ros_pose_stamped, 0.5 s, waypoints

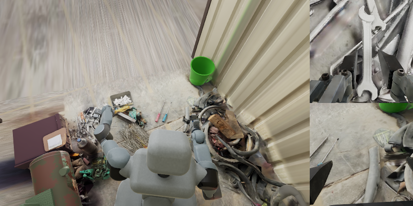R 546 -221 233, 82 10 -57, 14 -99 2, 101. L 479 616 28, 1 45 -89, 100 -2 0, 29. Camera -122 49 1625, 48 3 -88, 11 -99 2
right_pose: {position: {x: 0.5462, y: -0.2211, z: 0.2333}, orientation: {x: -0.883, y: -0.067, z: -0.465, w: 0.022}}
right_gripper: {position: 0.1014}
left_pose: {position: {x: 0.4794, y: 0.6158, z: 0.0284}, orientation: {x: -0.695, y: -0.681, z: -0.164, w: 0.163}}
left_gripper: {position: 0.0288}

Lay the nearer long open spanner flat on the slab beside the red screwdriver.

left_pose: {position: {x: 0.4779, y: 0.6171, z: 0.0185}, orientation: {x: -0.694, y: -0.681, z: -0.164, w: 0.165}}
left_gripper: {position: 0.0238}
